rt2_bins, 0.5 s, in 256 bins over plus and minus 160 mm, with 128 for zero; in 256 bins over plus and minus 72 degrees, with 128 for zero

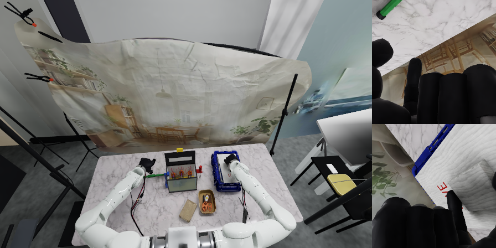R 526 -398 199, -2 -21 -98, -100 2 1, 49, tips -28 -123 202, -15 -184 198, -30 -137 94, -13 -136 82, 2 -128 80. L 570 216 184, 3 -25 -97, 100 -2 3, 32, tips -35 146 187, -25 178 183, -29 139 86, -18 136 76, 1 131 70. Camera -122 -17 1337, 70 -4 -71, -8 -100 -2

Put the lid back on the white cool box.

0 144 129 117 128 127 125 182 128 128 128 128 128 128 128 128 128 128 128 128 128 128 128 149 162 61 123 130 133 158 128 128 128 128 128 128 128 128 128 128 128 128 128 128 128
